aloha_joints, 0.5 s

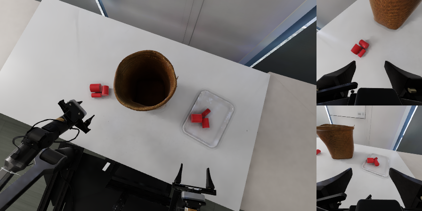R joints 16 1 1 -5 19 1, 180 -259 161, 94 20 -28, 24 -97 9, 100. L joints -5 55 -23 -7 26 29, 235 272 132, 61 -6 -79, -45 -85 -28, 79. Camera 243 -74 843, 18 7 -98, 37 -93 0
[-0.094, 0.960, -0.403, -0.117, 0.455, 0.508, 0.79, 0.287, 0.016, 0.023, -0.089, 0.334, 0.014, 1.00]

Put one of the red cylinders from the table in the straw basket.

[-0.046, 1.475, -0.821, -0.156, 0.680, 0.857, 0.79, 0.287, 0.016, 0.023, -0.089, 0.334, 0.014, 1.00]
